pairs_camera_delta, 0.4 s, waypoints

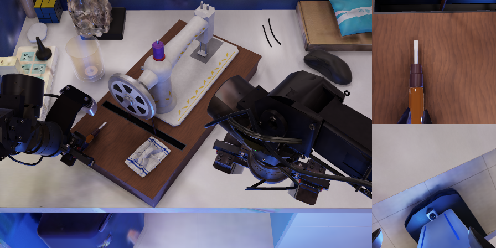R 126 88 635, 11 39 92, 91 33 -25, 79. L -206 40 788, 34 12 93, 82 45 -35, 12. Camera 745, -1 -57 -82

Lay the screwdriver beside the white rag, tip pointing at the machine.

R: rotation rx=+0.0 ry=-0.1 rz=+0.0 grip=+1 | L: position x=+66 y=+10 z=-9 rotation rx=+2.7 ry=-0.1 rz=-1.5 grip=-12
